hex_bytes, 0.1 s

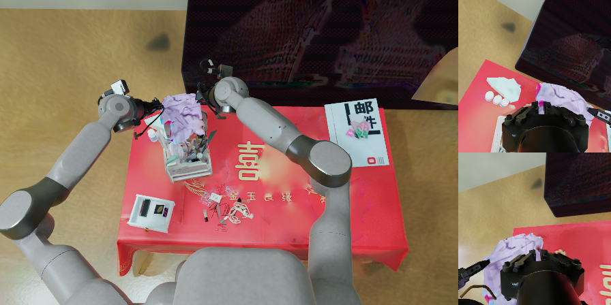R -121 1064 665, -42 81 42, 90 42 9, 9. L -254 1065 639, 24 81 54, 88 -41 23, 9. Camera 1426, -1 92 40, 100 1 0

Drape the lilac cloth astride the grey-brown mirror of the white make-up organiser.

800800800800800800FFF800800800800800800FFF
